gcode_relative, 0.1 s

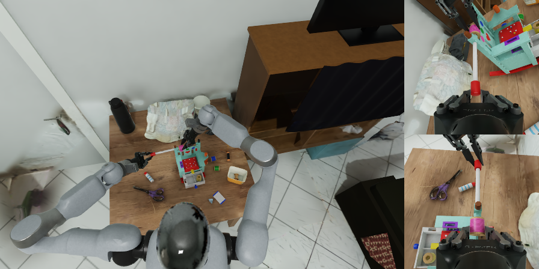R 543 75 228, -15 48 -87, 95 30 0, 30. L 491 245 220, 66 -43 -62, -74 -23 -63, 20. Camera -81 -37 1403, 52 0 -86, 3 -100 2

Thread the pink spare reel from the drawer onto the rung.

T1 G91 G1 X-0.4 Y0.0 Z0.0 A-0.1 B0.0 C0.1 S44.3
T2 G91 G1 X0.2 Y0.4 Z-0.1 A0.0 B0.0 C0.0 S0.0
